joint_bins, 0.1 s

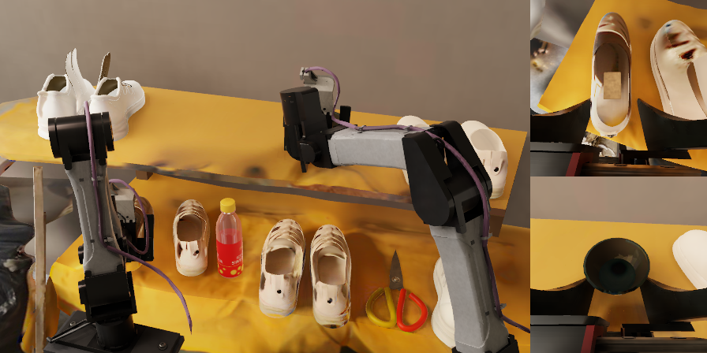R joints 51 116 94 3 50 12, 447 40 285, 98 -2 -20, -1 -100 4, 81. L joints 32 105 6 69 14 7, 275 436 32, 85 23 -48, 27 -96 1, 87. Camera -592 -130 827, 82 23 -52, 27 -96 0

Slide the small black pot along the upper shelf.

131 126 126 128 131 129 179 128 128 128 128 128 128 255
